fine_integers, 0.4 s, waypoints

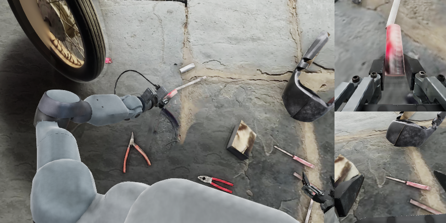R 313 -464 274, 81 13 -58, 15 -99 -2, 101. L 522 182 35, 58 -38 -72, -55 -83 0, 26. Camera 102 53 1207, 28 9 -96, 31 -95 0
31322,-46410,27412,-27075,-1928,-14019,10140,52208,18220,3469,26139,-7860,10568,2560

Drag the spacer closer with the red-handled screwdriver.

31323,-46421,27416,-27094,-1915,-14022,10140,57615,22707,3605,26337,-7615,10637,0
